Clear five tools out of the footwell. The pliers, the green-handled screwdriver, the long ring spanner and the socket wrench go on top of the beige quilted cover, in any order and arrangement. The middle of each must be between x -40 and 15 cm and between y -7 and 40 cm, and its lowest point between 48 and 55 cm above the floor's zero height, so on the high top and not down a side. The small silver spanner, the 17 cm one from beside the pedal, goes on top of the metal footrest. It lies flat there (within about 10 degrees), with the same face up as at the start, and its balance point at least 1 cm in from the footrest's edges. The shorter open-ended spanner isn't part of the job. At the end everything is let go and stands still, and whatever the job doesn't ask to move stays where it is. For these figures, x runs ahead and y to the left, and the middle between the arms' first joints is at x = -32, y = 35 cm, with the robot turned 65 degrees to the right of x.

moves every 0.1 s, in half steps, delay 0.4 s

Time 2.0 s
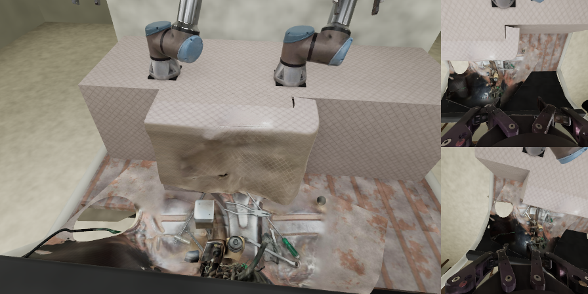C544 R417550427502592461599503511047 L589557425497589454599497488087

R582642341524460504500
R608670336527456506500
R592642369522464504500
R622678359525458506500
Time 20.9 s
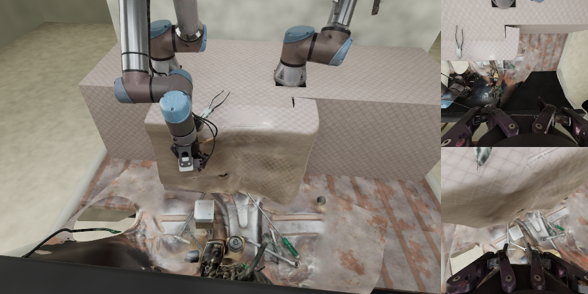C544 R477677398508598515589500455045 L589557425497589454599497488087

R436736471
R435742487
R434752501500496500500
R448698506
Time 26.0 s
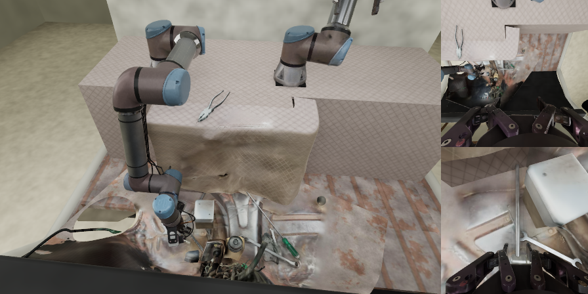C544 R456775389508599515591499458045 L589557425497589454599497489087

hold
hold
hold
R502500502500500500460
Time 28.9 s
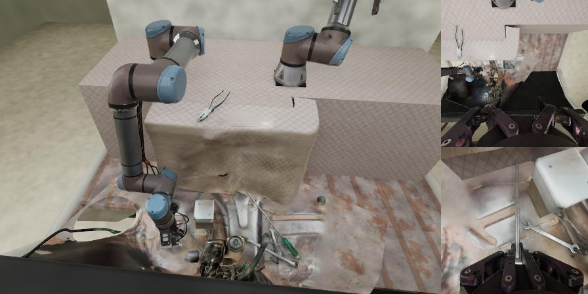C544 R448769382504599511592500460012 L589557425497589454599497489087

R488380423491496509490
R495366430494498506490
R502352444498500504490
R506332449502502502490
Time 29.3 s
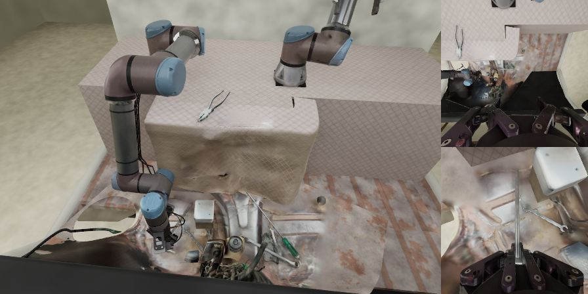C544 R443758369498600502593503464012 L589557425497589454599497489087

R507362463
R510354473506504500490
R511344481508504497490
R513326489510506495490
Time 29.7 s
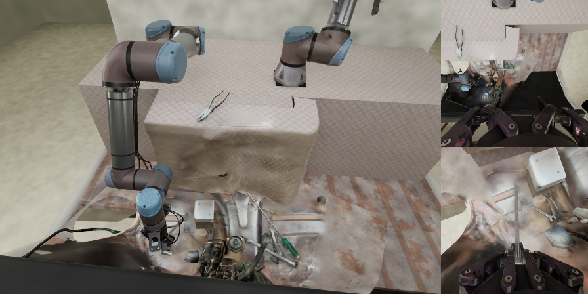C544 R442742360495600500594505465012 L589557425497589454599497489087

R512360493508506495490
R512350499510508495490
R513344509512510495490
R515326517514512493490
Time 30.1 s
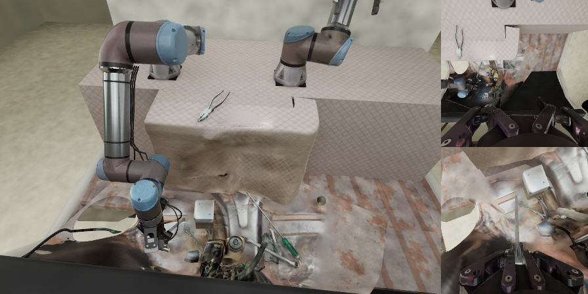C544 R443727357495600502593505464012 L589557425497589454599497489087

R511360515510508493490
R512352525512510493490
R513346533512510493490
R511332545511512491490
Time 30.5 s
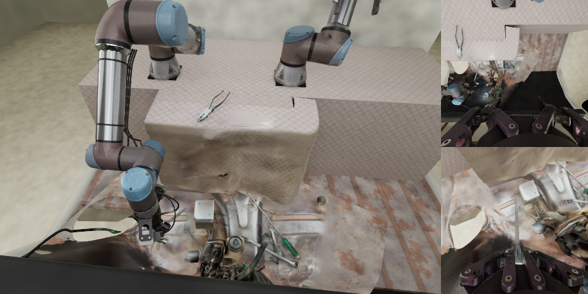C544 R445706356497600507592505461012 L589557425497589454599497489087

R511364537510510493490
R511358545510512493490
R512354557508512493490
R513342569510512493490
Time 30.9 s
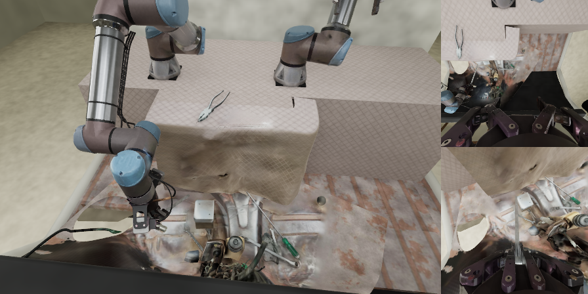C544 R447689359500599512590505458012 L589557425497589454599497489087

R514332585508512493490
R511370569506508494490
R512370577506508494490
R513370587506508496490
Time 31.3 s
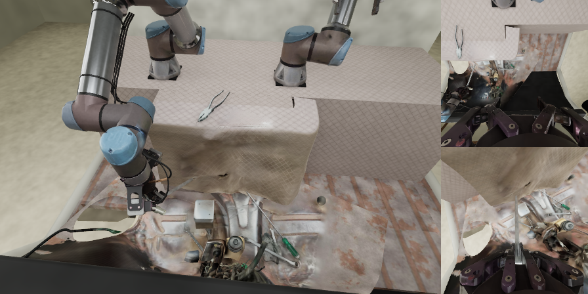C544 R448674364504599516589504454012 L589557425497589454599497489087

R514362603504508496490
R515356619504508496490
R511390597502506498490
R512390605502506498490
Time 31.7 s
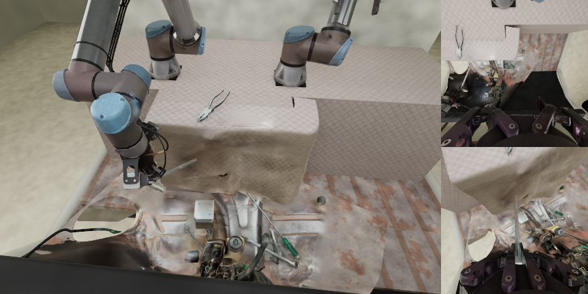C544 R450654374507598519587503450012 L589557425497589454599497489087

R513396615500504498490
R514390631498504498490
R512414607
R508440578
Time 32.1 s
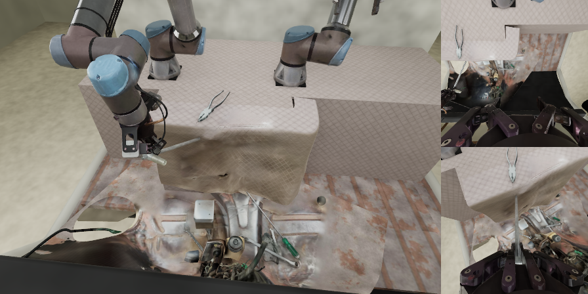C544 R451638387510597520585503448012 L589557425497589454599497489087

R503466546
R502482524
R501492510
R500498498500500500489
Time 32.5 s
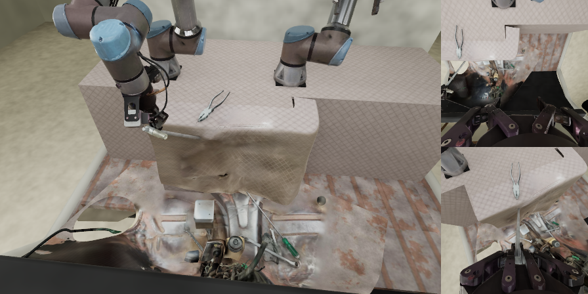C544 R453627399510598520584502446013 L589557425497589454599497489087

R500504494500500500495
R499506490
R500500500
hold
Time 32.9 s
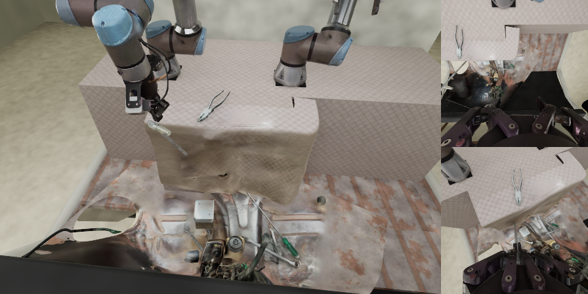C544 R454622406511598519584501446002 L589557425497589454599497489087

hold
hold
hold
hold
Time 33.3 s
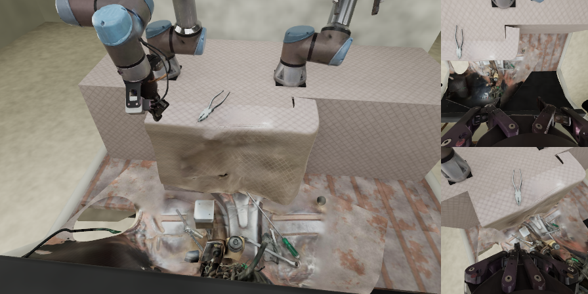C544 R453622405511598519584501446000 L589557425497589454599497489087

hold
hold
hold
hold
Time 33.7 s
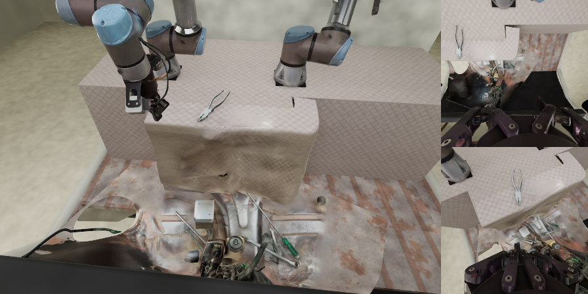C544 R454622406511598519584501446000 L589557425497589454599497489087

R500504496
R501512488500506500500
R502526476500512502500
R505544462500520504500
R508562445498528506500
R511582431498536506500
R516602419499544508500
R519622408499552508500
R523642402499558508500
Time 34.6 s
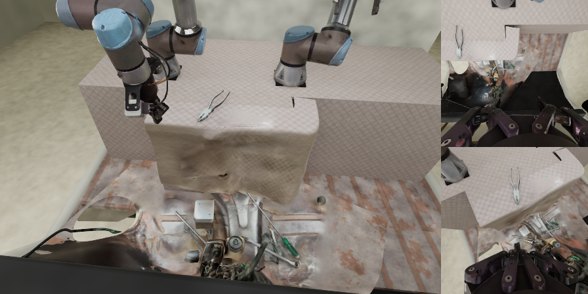C544 R454625404511598519582502442000 L589557425497589454599497489087

R527660400499564508500
R531678399499570508500
R535692403499574508500
R539706407499578508500
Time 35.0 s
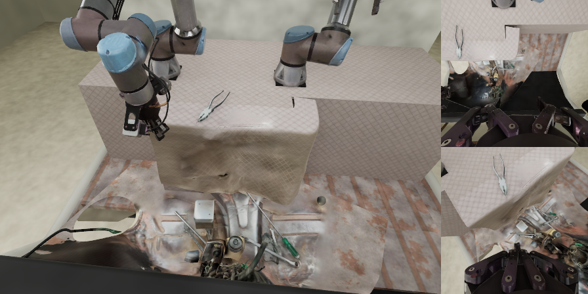C544 R455636395511598516570504429000 L589557425497589454599497489087

R544718415499580508500
R548730424500582506500
R551736436500584504500
R554742450500584504500
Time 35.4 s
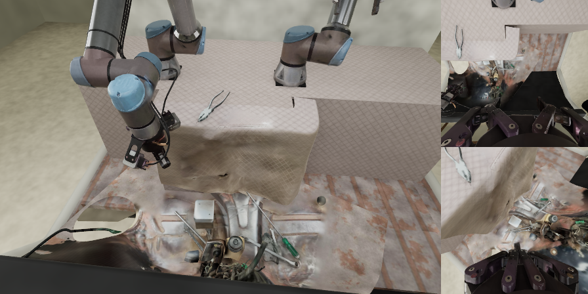C544 R458654384511598513551506414000 L589557425497589454599497489087

R555744464500584502500
R555742478500584502500
R556738492502582500500
R555732506502580500500
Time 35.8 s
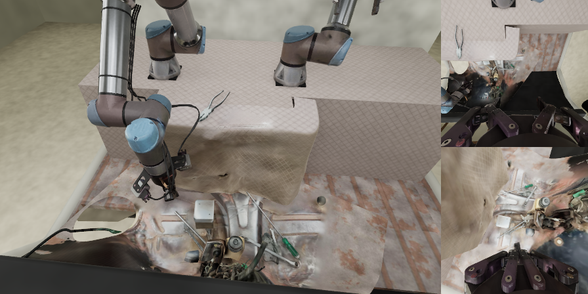C544 R464683373512599509515507401000 L589557425497589454599497488087

R553722518502576498500
R550710526502572498500
R547696535502568498500
R543680539502562496500
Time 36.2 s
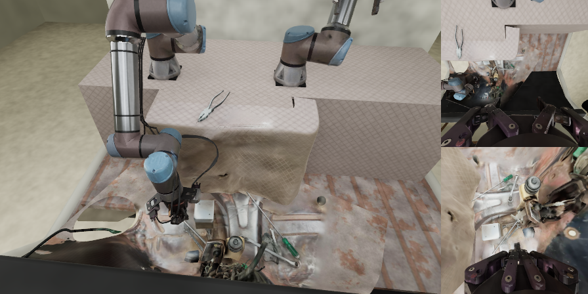C544 R470712370513599504479507402000 L589557425497589454599497488087

R539660543502556496500
R533640542502550496500
R529616540502542496500
R523592534502532498500
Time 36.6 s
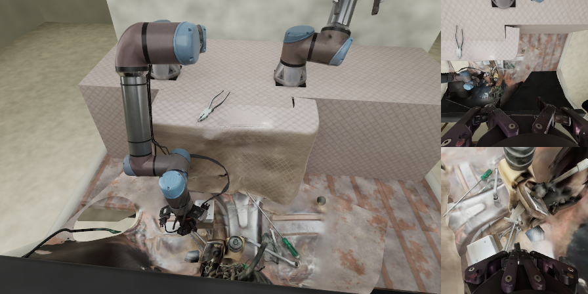C544 R476738372515599501451508413000 L589557425497589454599497488087

R518566525502524498500
R511544517500514498500
R507526510500508500500
R504514506
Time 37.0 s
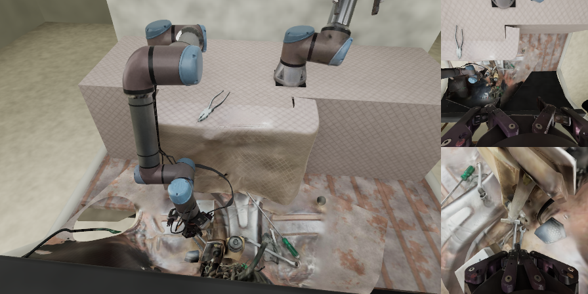C544 R480755377516599498433510426000 L589557425497589454599497488087

R504508502
R502506502
R502504502
hold
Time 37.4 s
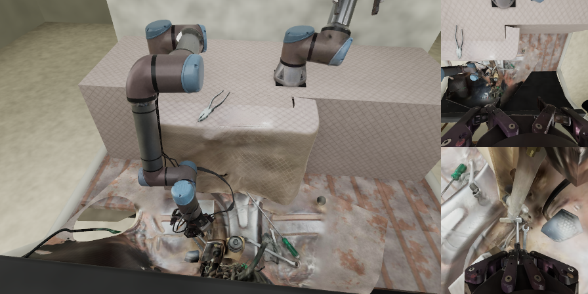C544 R481761379517599497428510431000 L589557425497589454599497488087

hold
hold
hold
hold
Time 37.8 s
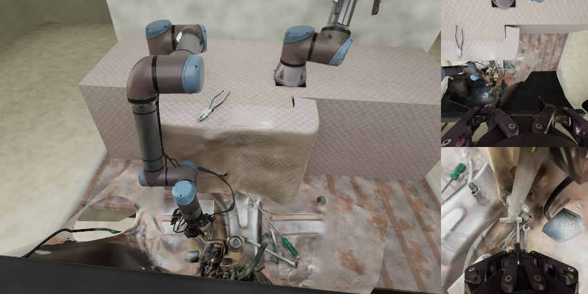C544 R481762380516599497428510432000 L589557425497589454599497488087

R500502498500500498519
R500504498500500498519
R500504498500500498519
R500506498500500500519
R500506498500500500510
R500508498
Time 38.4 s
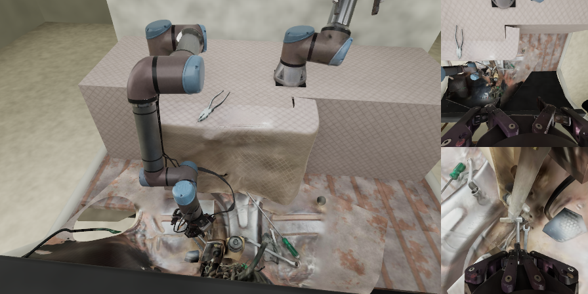C544 R482762380516599497428510432000 L589557425497589454599497488087

R500508500
R500508500
R500508500
R500508500
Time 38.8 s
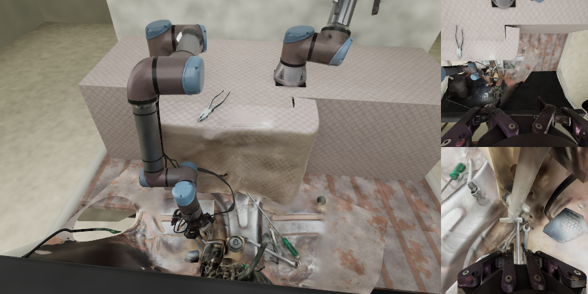C544 R482763380517599497428510432019 L589557425497589454599497488087

R500508500
R500508500502500498500
R502508500
R502508500
